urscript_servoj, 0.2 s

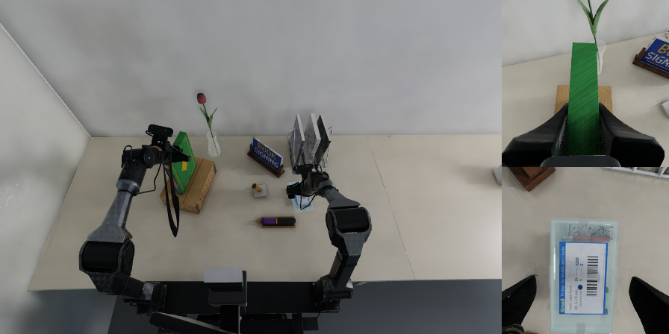R joints 4 109 -63 5 33 -8, 390 -263 49, 26 4 -97, 15 -99 0, 98. L joints -5 92 -83 -13 45 18, 442 225 284, 65 -20 -74, -29 -96 1, 26. Camera -100 -24 1043, 53 -2 -85, -2 -100 1
servoj([0.0727, 1.8974, -1.0936, 0.0841, 0.5782, -0.1397]) # right
rq_move(3) # right
servoj([-0.0913, 1.5989, -1.4443, -0.2336, 0.7777, 0.3152]) # left
rq_move(189) # left

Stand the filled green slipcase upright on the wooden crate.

rq_move(0) # right
servoj([-0.0915, 1.5988, -1.4417, -0.2346, 0.7726, 0.3160]) # left
rq_move(255) # left
